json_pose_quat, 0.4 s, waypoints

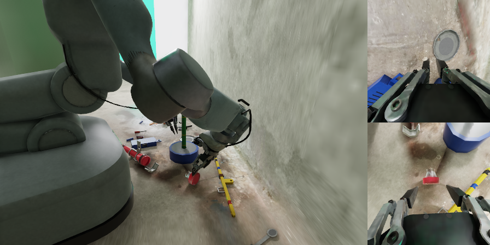R 309 -199 78, -12 41 -91, 96 27 0, 73. L 443 235 54, 24 -22 -95, 67 -67 33, 16. Camera -104 -749 558, 49 79 -36, 85 -52 0
{"right": {"position": [0.309, -0.199, 0.078], "rotation": [0.175, -0.592, -0.776, -0.130], "gripper": 0.073}, "left": {"position": [0.443, 0.235, 0.054], "rotation": [0.149, 0.910, 0.381, 0.071], "gripper": 0.016}}

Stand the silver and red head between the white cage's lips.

{"right": {"rotation": [0.176, -0.591, -0.776, -0.131], "gripper": 0.074}, "left": {"position": [0.463, 0.241, 0.050], "rotation": [0.141, 0.899, 0.410, 0.062]}}
